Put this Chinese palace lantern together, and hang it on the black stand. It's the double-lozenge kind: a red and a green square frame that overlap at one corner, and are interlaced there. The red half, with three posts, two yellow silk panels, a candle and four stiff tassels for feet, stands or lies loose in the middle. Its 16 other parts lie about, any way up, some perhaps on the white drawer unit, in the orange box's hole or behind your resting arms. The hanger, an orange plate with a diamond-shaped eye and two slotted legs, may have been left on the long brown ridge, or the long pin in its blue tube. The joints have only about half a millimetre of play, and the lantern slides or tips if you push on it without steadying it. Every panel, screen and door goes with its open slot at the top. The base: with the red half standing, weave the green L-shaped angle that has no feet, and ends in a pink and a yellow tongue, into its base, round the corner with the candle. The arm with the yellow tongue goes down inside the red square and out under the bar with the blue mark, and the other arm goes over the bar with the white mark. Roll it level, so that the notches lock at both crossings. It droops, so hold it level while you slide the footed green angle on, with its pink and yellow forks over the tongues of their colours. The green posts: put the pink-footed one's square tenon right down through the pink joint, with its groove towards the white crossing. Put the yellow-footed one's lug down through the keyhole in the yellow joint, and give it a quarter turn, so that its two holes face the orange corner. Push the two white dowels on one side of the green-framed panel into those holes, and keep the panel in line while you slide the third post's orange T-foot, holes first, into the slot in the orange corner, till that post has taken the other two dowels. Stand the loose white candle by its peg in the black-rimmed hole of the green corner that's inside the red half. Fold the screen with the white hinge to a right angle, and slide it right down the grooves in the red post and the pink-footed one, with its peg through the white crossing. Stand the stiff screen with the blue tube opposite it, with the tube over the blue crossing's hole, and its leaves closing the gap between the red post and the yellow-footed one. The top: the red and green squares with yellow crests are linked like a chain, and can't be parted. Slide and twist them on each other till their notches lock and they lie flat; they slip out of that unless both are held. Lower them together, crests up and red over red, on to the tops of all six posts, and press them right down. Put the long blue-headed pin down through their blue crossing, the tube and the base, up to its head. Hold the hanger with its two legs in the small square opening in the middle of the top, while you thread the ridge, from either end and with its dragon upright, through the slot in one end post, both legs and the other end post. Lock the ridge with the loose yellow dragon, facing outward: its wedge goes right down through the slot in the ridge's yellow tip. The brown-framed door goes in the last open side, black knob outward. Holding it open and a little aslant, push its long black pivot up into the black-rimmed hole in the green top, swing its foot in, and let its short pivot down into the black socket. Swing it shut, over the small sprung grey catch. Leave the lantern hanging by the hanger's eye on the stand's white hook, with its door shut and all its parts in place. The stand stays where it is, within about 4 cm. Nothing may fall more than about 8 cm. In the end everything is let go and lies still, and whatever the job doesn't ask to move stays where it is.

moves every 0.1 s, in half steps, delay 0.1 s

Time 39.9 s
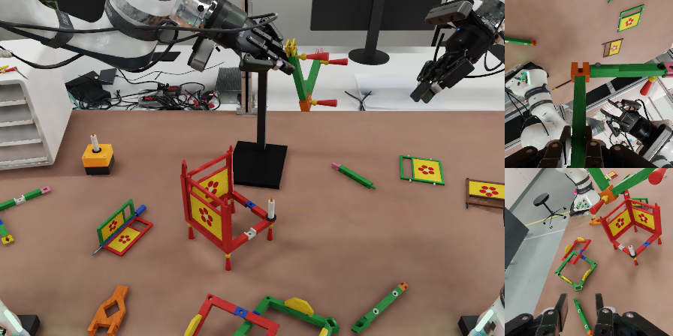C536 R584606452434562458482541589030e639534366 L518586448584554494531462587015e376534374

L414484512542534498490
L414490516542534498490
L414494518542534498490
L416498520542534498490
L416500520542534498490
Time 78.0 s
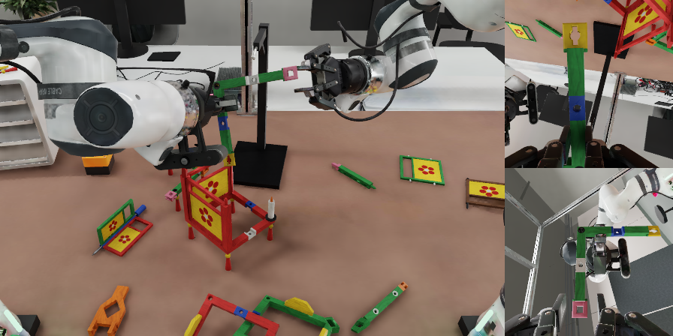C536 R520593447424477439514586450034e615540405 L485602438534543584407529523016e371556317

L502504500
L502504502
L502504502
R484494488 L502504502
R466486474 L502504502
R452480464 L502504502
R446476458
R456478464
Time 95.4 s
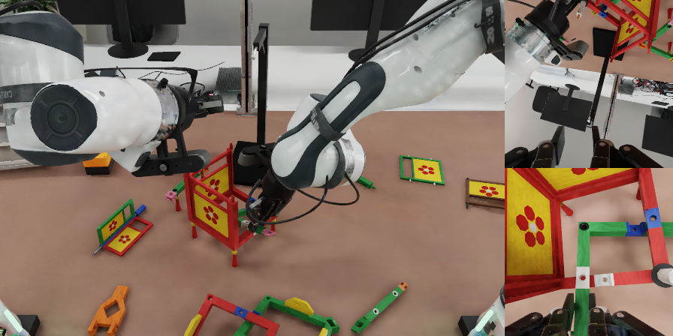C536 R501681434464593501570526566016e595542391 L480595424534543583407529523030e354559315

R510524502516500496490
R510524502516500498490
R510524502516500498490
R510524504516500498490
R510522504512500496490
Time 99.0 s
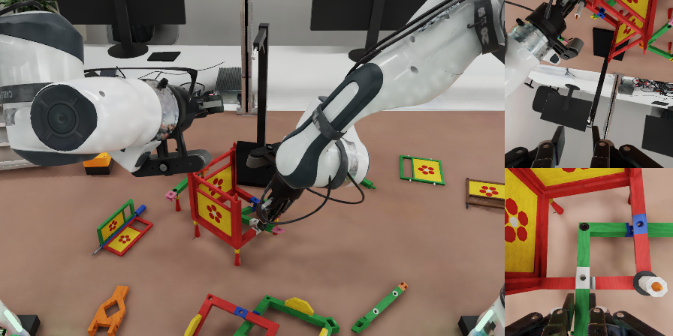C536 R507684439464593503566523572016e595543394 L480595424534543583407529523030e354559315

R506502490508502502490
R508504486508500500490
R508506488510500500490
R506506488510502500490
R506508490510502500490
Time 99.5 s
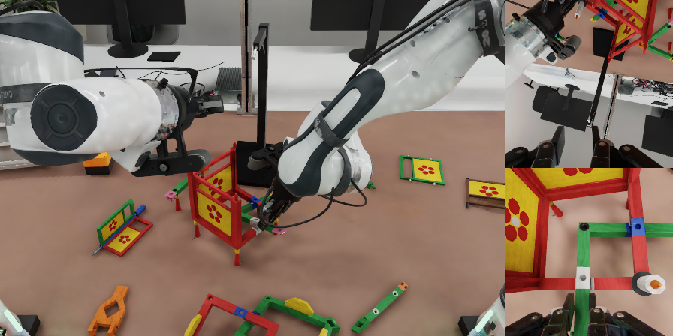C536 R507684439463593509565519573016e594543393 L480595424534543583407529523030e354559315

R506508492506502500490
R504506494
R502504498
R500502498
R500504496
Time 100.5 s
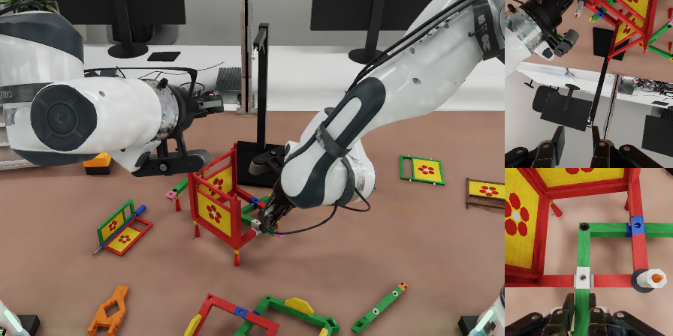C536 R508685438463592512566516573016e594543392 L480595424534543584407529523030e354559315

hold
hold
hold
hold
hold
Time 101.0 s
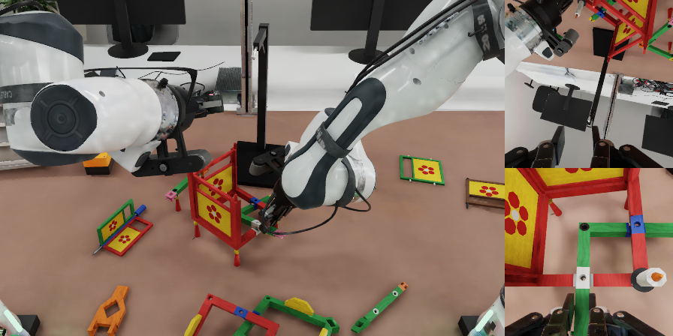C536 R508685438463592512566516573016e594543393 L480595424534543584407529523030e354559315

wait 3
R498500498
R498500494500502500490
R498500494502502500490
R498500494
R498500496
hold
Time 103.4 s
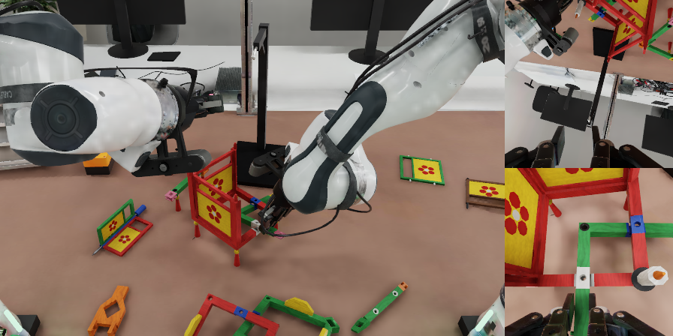C536 R508685438463592514567515573016e593543392 L480595424534543584407529523030e354559315

R500504498504500502490
R502504500504500500490
hold
R500502500504500500490
hold
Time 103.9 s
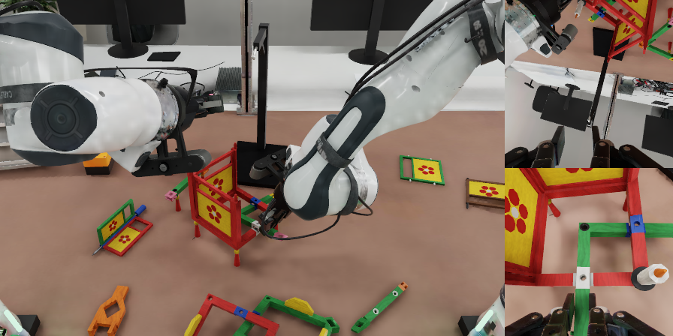C536 R508686438463591517566514574016e592544392 L480595424534543584407529523030e354559315

R500502500506500500490
hold
R502502500506500500490
R502502498
R502502500504502502490
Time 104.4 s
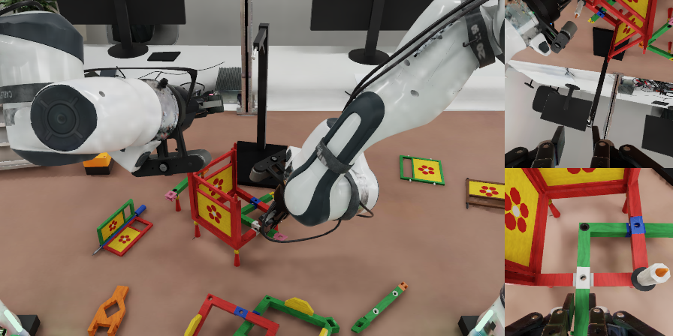C536 R508686438463591519566511574016e591544391 L480595424534543584407529523030e354559315

R500502500504502502490
R500502500504502500490
R500504498504500500490
hold
R500502500504502500490
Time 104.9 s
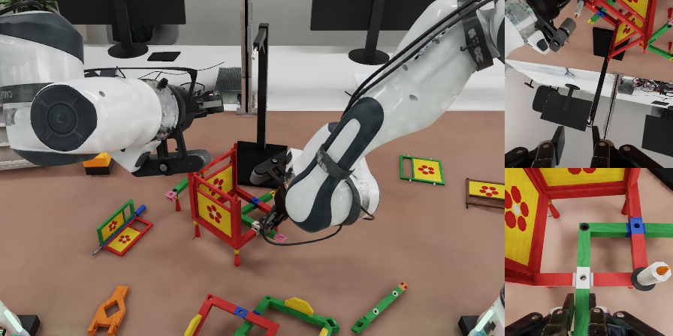C536 R508687437463590522566509575016e590545391 L480595424534543584407529523030e354559315

R500502500504502500490
R500502500506502500490
R500504498
R500504500506500500490
R502504500
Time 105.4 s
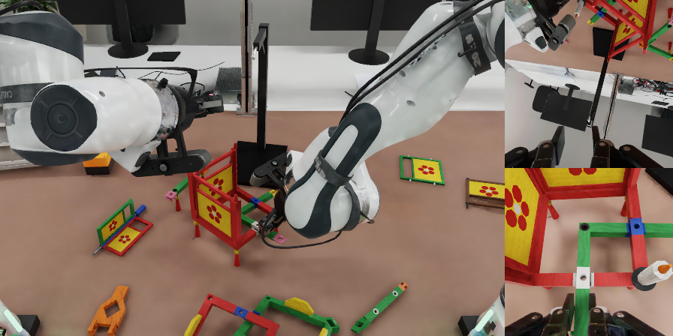C536 R508687437463589525566507574016e588545389 L480595424534543584407529523030e354559315

R502504500504500500490
R502502500504500500490
hold
hold
hold
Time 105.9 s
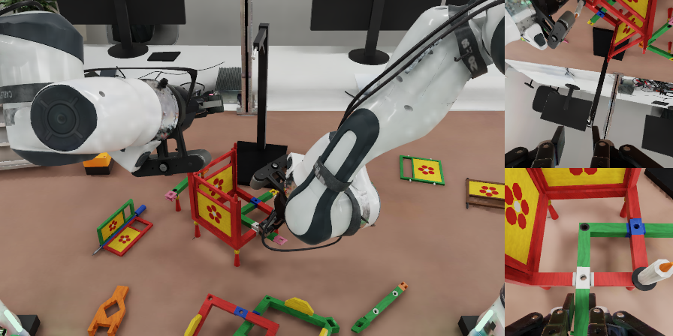C536 R508688437463589527566505575016e587546389 L480595424534543584407529523030e354559315

hold
hold
hold
hold
hold
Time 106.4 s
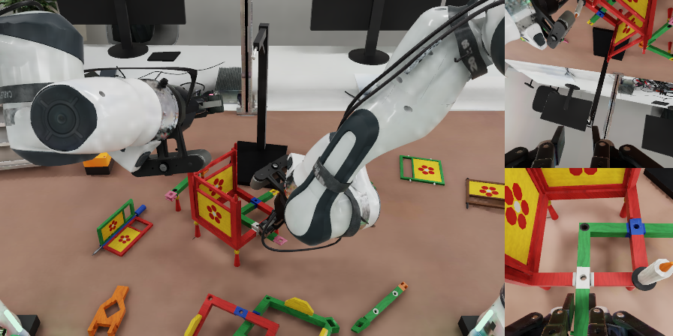C536 R508688437463589527567505574016e587546389 L480595424534543584407529523030e354559315

R500502502502498500490
R500502500504498500490
R500502500506500500490
R500504498506500500490
R500504498508500500490
R500504500506500500490
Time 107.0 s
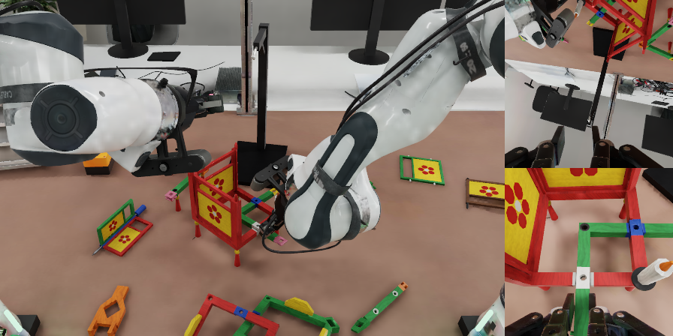C536 R508688437462588529567504575016e586547388 L480595424534543584407529523030e354559315

R500504500506500500490
R500504500506498500490
R500504500506498500490
R500504500506500500490
R498504500508500500490
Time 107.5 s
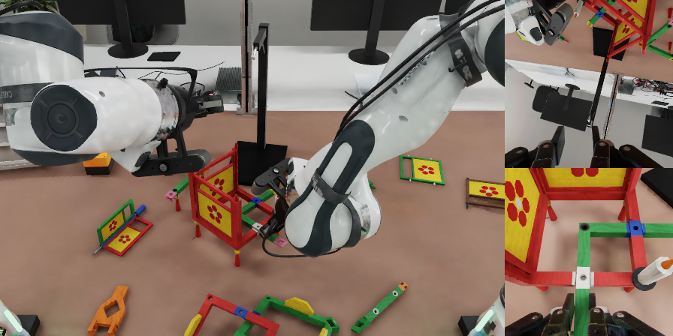C536 R508689437462587533567501575016e584548387 L480595424534543584407529523030e354559315

R498504500508500500490
R496502502
R496502502
R496498504
R494498504
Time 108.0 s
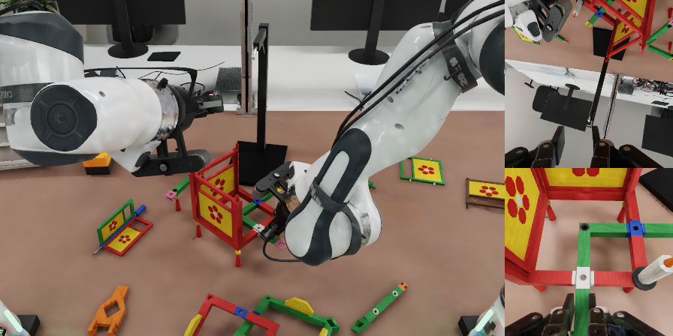C536 R509690437463586536567498575016e582549386 L480595424534543584407529523030e354559315

R494498504
R494498502
R494498502
R494498502
R494498502
R494498502
R496498502
R496500500
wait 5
L496500502486494498500
L492502504472488496500
L490506510458484494500
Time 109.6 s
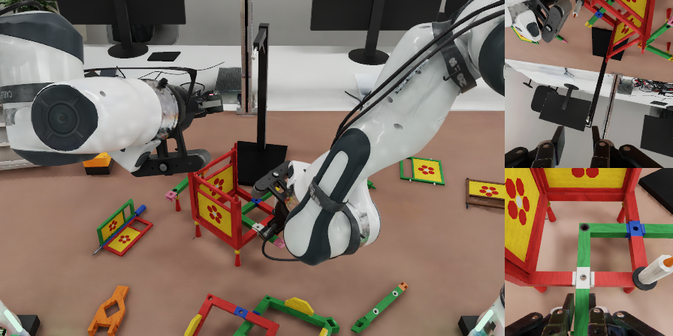C536 R508689437462585536567498575016e582549386 L479595425532544584407529521030e354558316

L496516510446484492500
L500534518440488492500
L500550526436490496500
L498564540434490496500
L496572546434490496500
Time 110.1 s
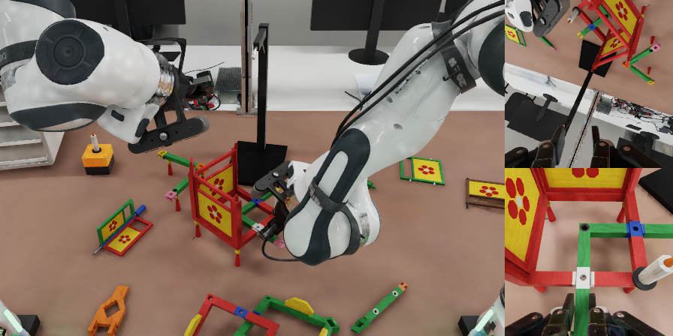C536 R508689437462585536567498575016e582549386 L472596431525560576408538500030e353552323

L496576550436492496500
L496578552438492496500
L504564536450496496500
L504562536452498496500
L504562536454498496500
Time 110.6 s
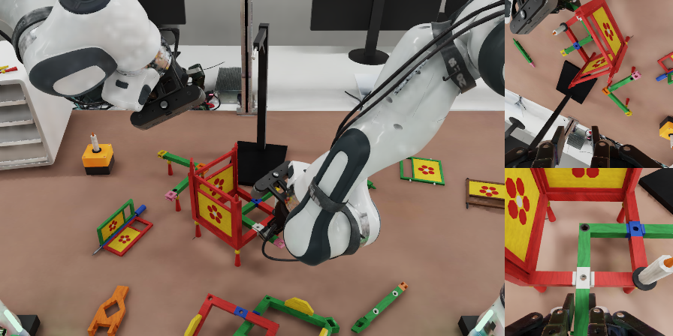C536 R508689437462585536567498575016e582549386 L466606444520579558411539479030e357543337

L502560538456498496500
L500564544456498494505
L500568550454496494505
L500568552454496492505
L502570558456496492500
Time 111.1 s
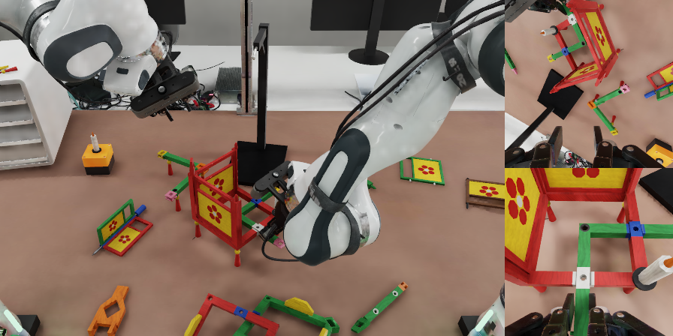C536 R508689437462585536567498575016e582549386 L460616454520588543414536465034e360538348

L502570560456498492500
L502570562458498492500
L502570564458496492500
L502570566460496490500
L502570568460496490500
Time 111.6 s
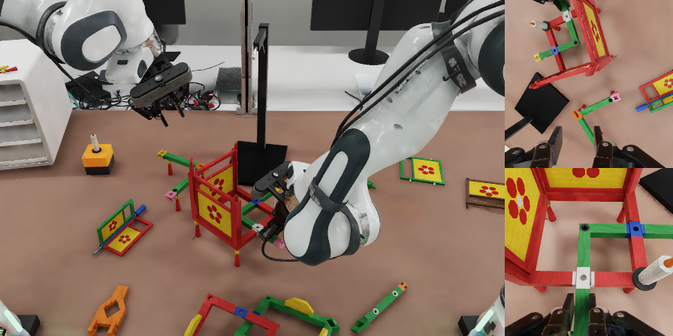C536 R508689437462585536566498575016e582549386 L455627466521594526418532452035e365534363

L500570570462496490500
L498570572462496490500
L500570574464496488500
L500570574464494488500
L500572576464494488500
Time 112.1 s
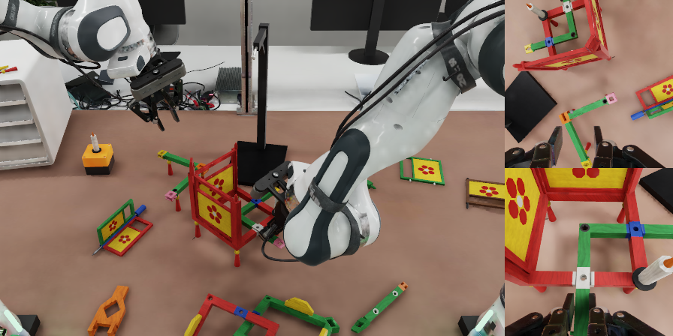C536 R508689437462585536566498575016e582549386 L449637479525596509423525442035e371534378

L500572576466494486500
L502574576466494484500
L502576578466494484500
L502576576466494484500
L502576578468494482500
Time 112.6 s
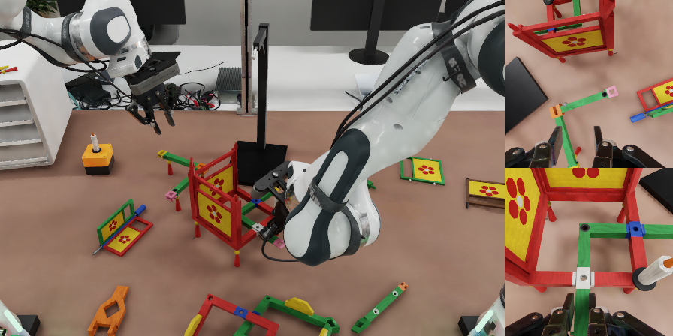C536 R508689437462585536566498575016e582549386 L443648491529595495429518432035e376537395

L504576580468492480500
L504576580468492480500
L504578580468492478500
L504578582466490476500
L506576578468490476500
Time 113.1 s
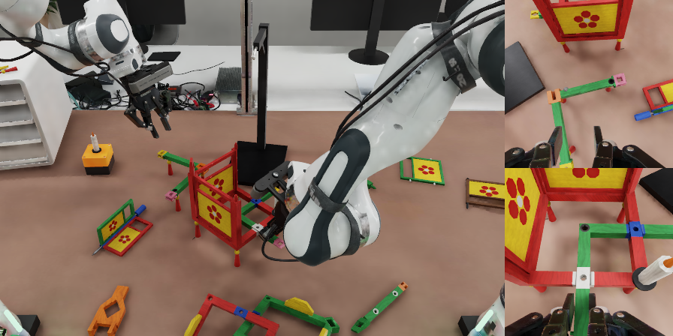C536 R508689437462585536566498575016e582549386 L438659504537591481436510424035e379545413

L514560560476494480500e520574594
L518554552480494478500e518572584
L524548542480494478500
L524544538482494478500
L522542536482494480500
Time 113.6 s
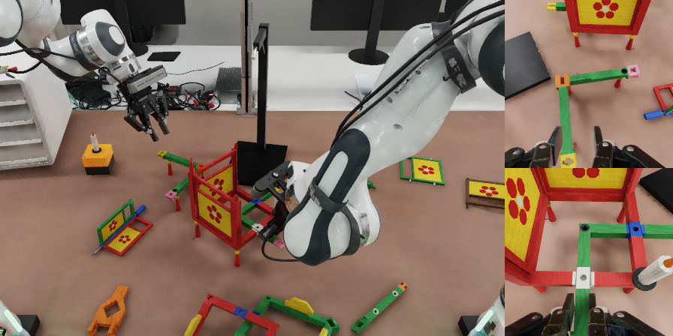C536 R508689437462585536566498575016e582549386 L435668513545585472442504418035e380555427

L520540534484496482500
L520534524488498484500
L522530520488496482500
L526528516488494480500
L526530514486492480500
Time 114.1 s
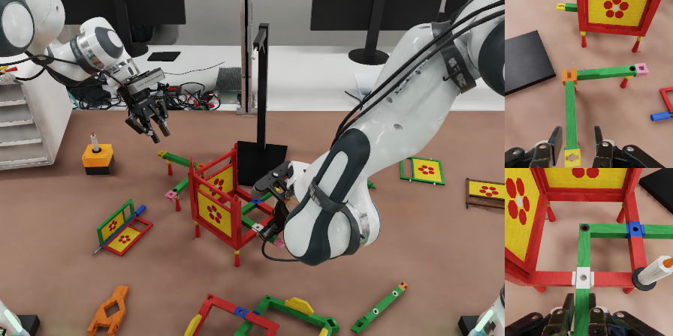C536 R508689437462585536566498575016e582549386 L435672517550580469446501416035e380561434

L524532516484490478500
L524532516484490478500
L524530516486492480500
L526524512490494484500
L528518510492498486500
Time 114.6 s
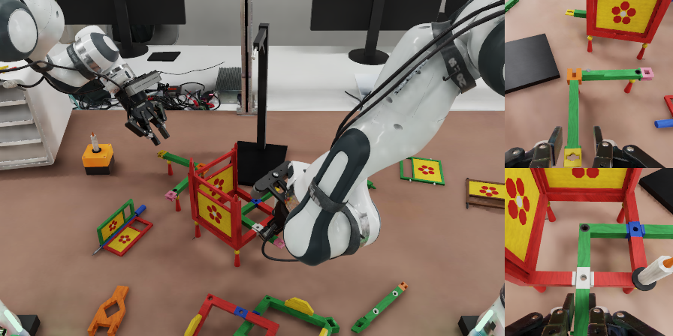C536 R508689437462585536566498575016e582549386 L434675519557575467450499413035e378565437

L532512506494498488500
L530510504496498488500
L530512504496498488500
L522514504496500490500
L514514504498500494500
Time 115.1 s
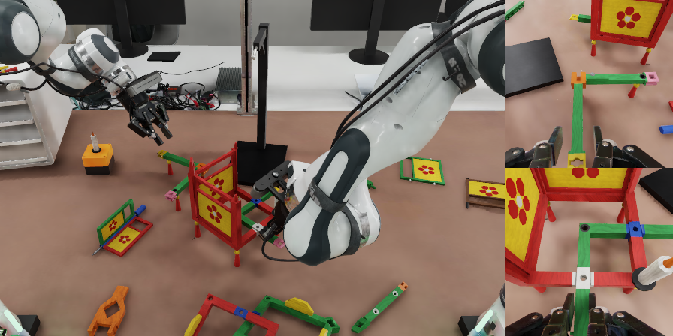C536 R508689437462585536566498575016e582549386 L437675519560573466452499413035e378567439

L506508504
hold
L498496500
L498492498
L498494496
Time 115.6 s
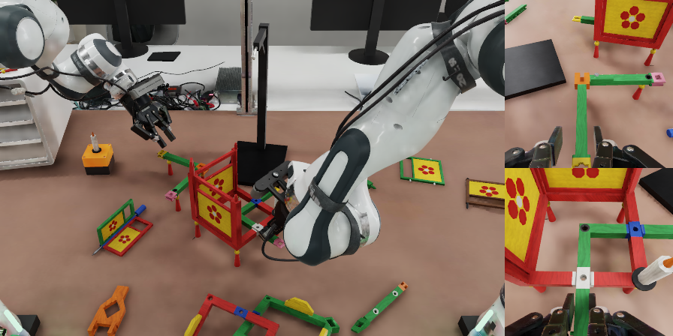C536 R508689437462585536566498575016e582549386 L438677520561571465452499413035e379569440

L498496496
L498496494
L498496494
L498496494
L498496494
L498498494
L498500494
L498502494
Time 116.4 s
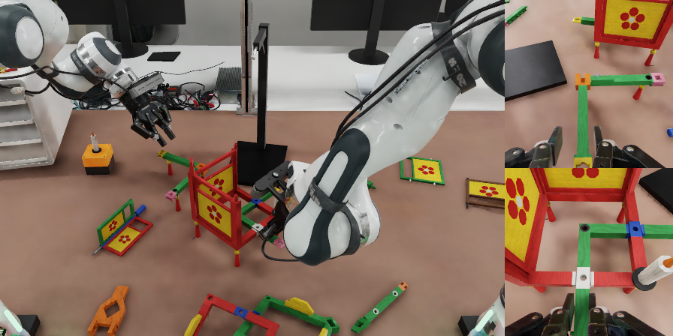C536 R508689437462585536567498575016e582549386 L438677521561571466451500413035e379569440

L498502494
L498502496
hold
hold
hold
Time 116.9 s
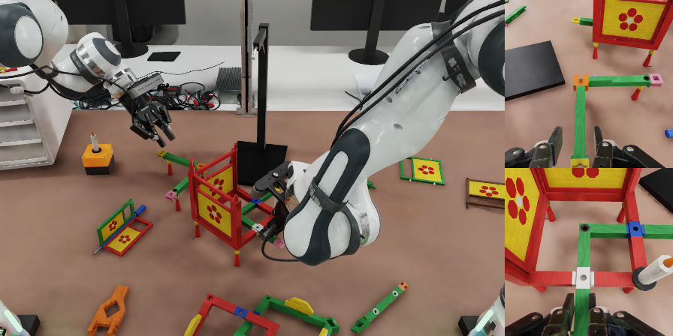C536 R508689437462585536567498575016e582549386 L438677520561571465451499413035e379569440

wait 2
L512516496
L524532488
L534544484
L540552482
L536544490
L532540494
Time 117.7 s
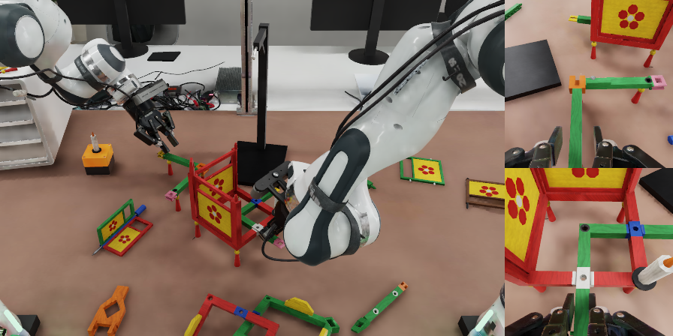C536 R508689437462585536567498575016e582549386 L442681516561571465451499413035e380569440

L528536500
L526534502500500498500
L524534502
L522532504
L522530506
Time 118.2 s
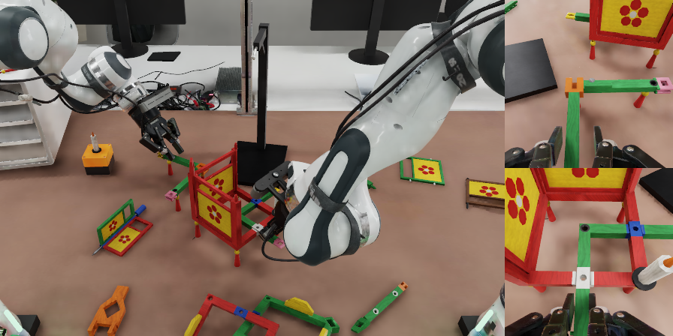C536 R508689437462585536567498575016e582549386 L445685514561571464451498413035e381570440

L524528506
L524528506
L522526506
L518522508
L514518510
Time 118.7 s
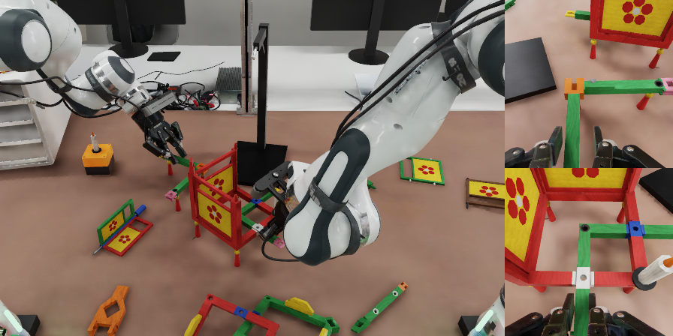C536 R508689437462585536567498575016e582549386 L447687513561571464451498413035e382571441

L512516510
L512514510
L512514510
L510514510
L508510508
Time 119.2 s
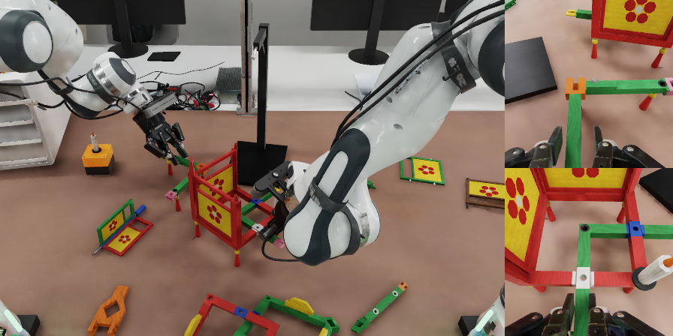C536 R508689437462585536567498575016e582549386 L448688513561571464451498413035e383571441

L504506508
L502500510
L500498510
L500498506
hold
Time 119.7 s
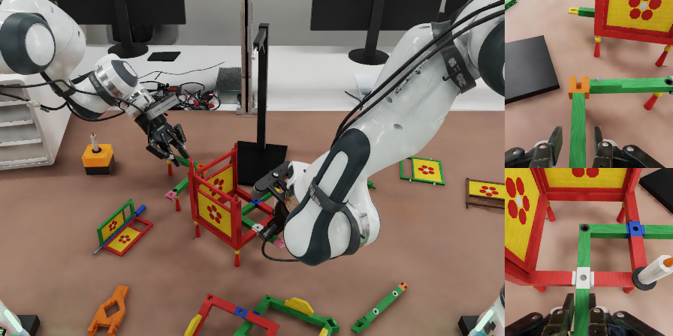C536 R508689437462585536567498575016e582549386 L449690514561571465451499413035e383573441

hold
L498500498
L498498498
L498498498
L498498496
L498498496
L498498496
hold
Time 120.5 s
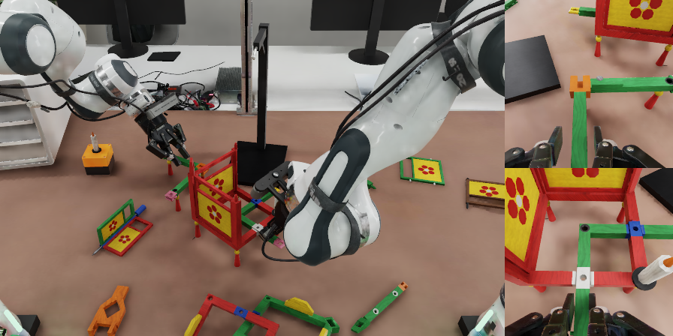C536 R508689437462585536567498575016e582549386 L449690514561571465451499413035e383573442

L500498498500500500465
L500498500500500500465
L500498500500500500467
L500498500500500500484
L500498500500500500484
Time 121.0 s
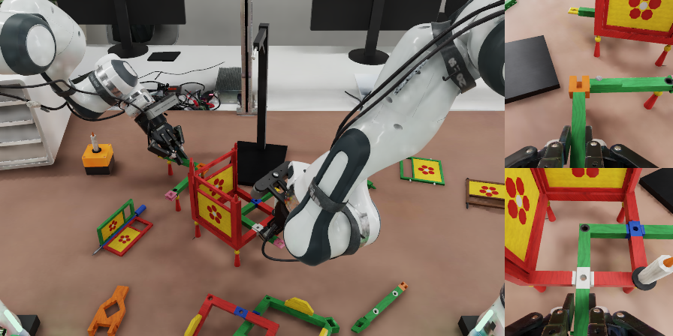C536 R508689437462585536567498575016e582549386 L449689514561571465451499413016e383573441

L500498500500500500484
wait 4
L500478498
L500458498
L500440498
L498428498
L496444496
L494466494
L492488490
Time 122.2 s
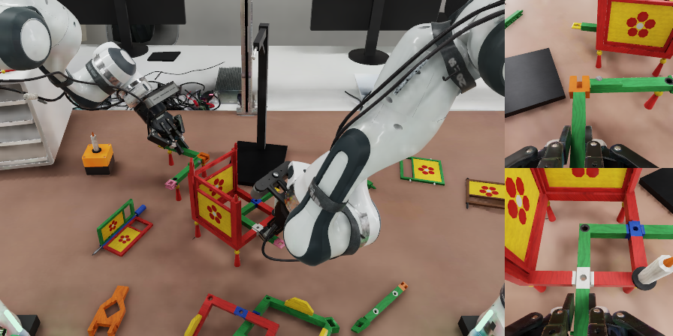C536 R508689437462585536567498575016e582549386 L450680515562570465451500413016e383570440

L492500488
L492504488
L492502490
L492500492
L494498496
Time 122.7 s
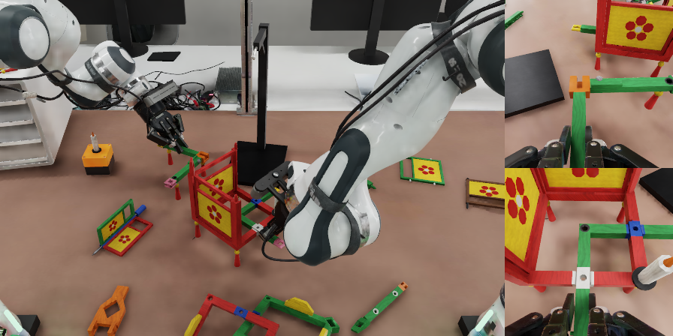C536 R508690437462585536567498575016e582549386 L449680514562570464451499413016e382569439

L494498498
hold
L498502502
L498504504
L500504504
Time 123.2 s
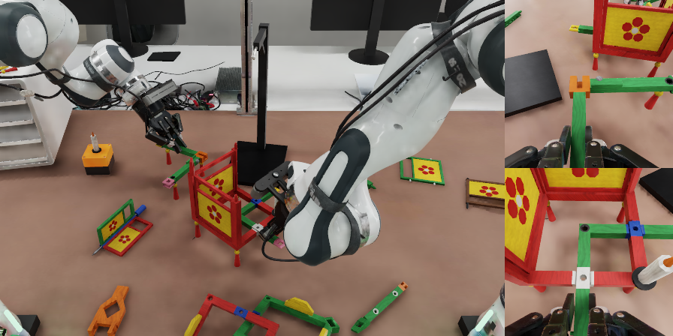C536 R508690437462585536567498575016e582549386 L449679514562570464451499413016e382567438

L502504504
L502504502
hold
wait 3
L496470532494492498490
L488440562490486496490
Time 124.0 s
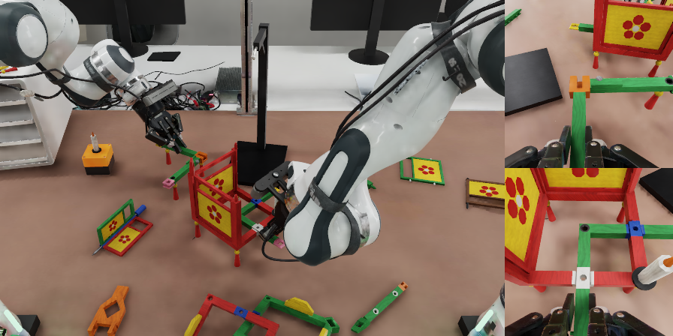C536 R508690437462585536567498575016e582549386 L448679514561571465451499413016e382568438

L508426578482478492490
L530424584476476486490
L542444572476478484490
L570464562474476480490
L592474552472472476490
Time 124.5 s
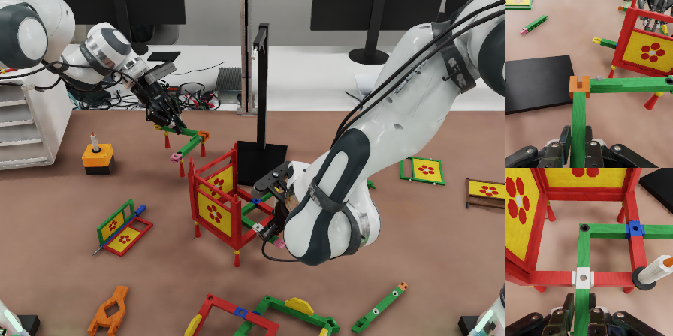C536 R508690437462585536567498575016e582549386 L449668524565568467463490407016e381570440

L590478542474476476490
L596476533476476474490
L600474527476476474490
L602472523478474476490
L606476519480474478490
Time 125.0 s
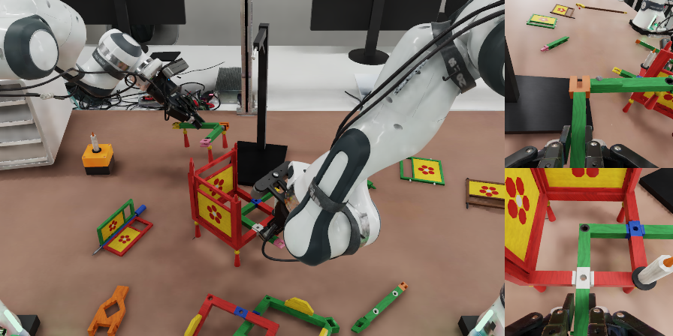C536 R508690437462585536567498575016e582549386 L464666527575558468476479405016e383577444

L610478515482476478490
L614480511482476478490
L612484503484478480490
L610486499486480480490
L608486495488482482490
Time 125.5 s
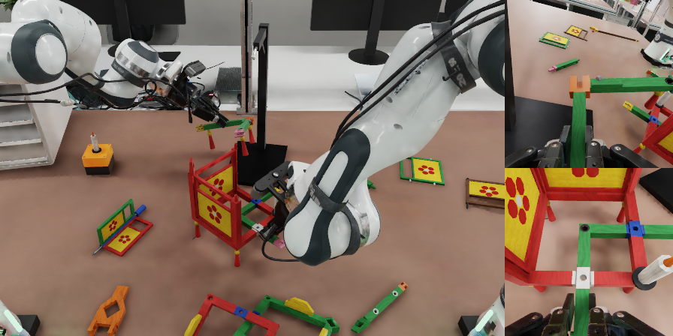C536 R508690437462585536567498575016e582549386 L482665526583549473486471405016e388579444

L576488500490486484490
L574488494492486486490
L576488492492486486490
L588490486490484486490
L596492475492486488490
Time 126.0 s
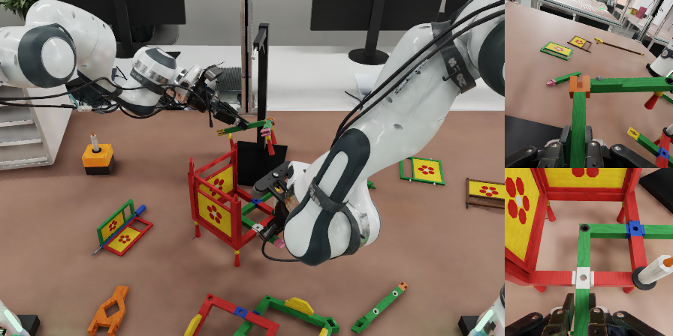C536 R508690437462585536567498575016e582549386 L497664522586545476491467406016e393580443

L598496471494488488490
L598498467494490490490e526516496
L568494482496492490490
L564496482496496490490
L562498480498498492490
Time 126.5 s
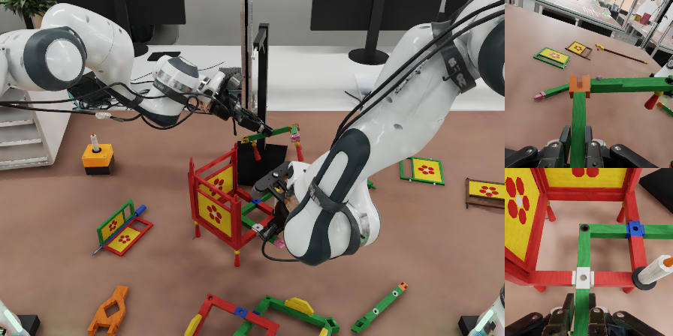C536 R508690437462585536567498575016e582549386 L514665514587544478493466406016e399581441

L574502472500500492490
L562500484500500494490
L568502478502504494490
L572502478506506494490
L580506474508510494490
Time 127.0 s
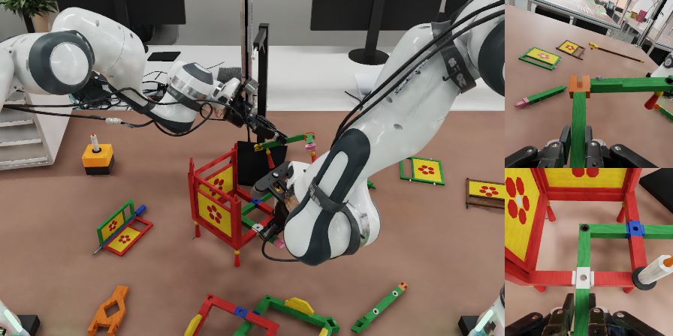C536 R508690437462585536567498575016e582549386 L524667506586544475490467406016e403582439

L562506486506508496490
L564510480510512496490
L564514478512516498490
L568516470514520500490
L574520460518526500490
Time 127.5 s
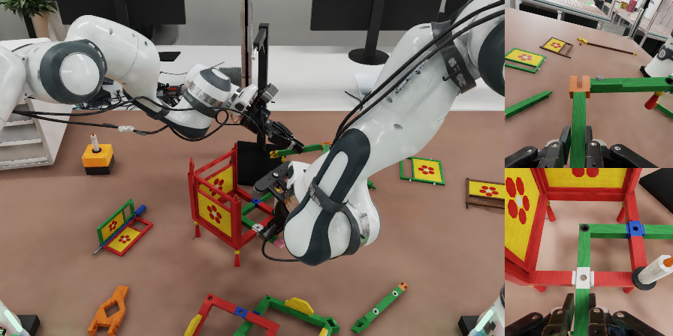C536 R508690437462585536567498575016e582549386 L535669498583547471482472406016e409586437

L574526454520532502490
L558522466516528500490
L548526466518532502490
L542528466520534504490
L532532462522540504490
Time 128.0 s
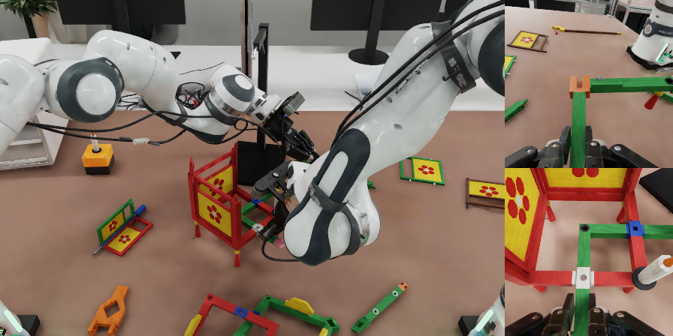C536 R508690437462585536567498575016e582549386 L546673486575554462466483408016e417593433

L530536460524542504490
L514540462526544504490
L502544466526546504490
L482542478522540502490
L472536490518532500490
